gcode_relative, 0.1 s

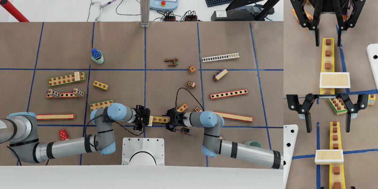R 237 -123 64, 7 64 -76, 99 -11 0, 45. L 234 -5 93, -5 -42 -91, -99 11 0, 77. Camera 143 -10 1103, 24 2 -97, 1 -100 -2

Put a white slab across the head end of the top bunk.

T1 G91 G1 X0.8 Y5.1 Z-6.1 A0.0 B0.0 C0.0 S45.6
T2 G91 G1 X-0.6 Y-3.9 Z-7.9 A0.0 B0.0 C0.0 S77.6
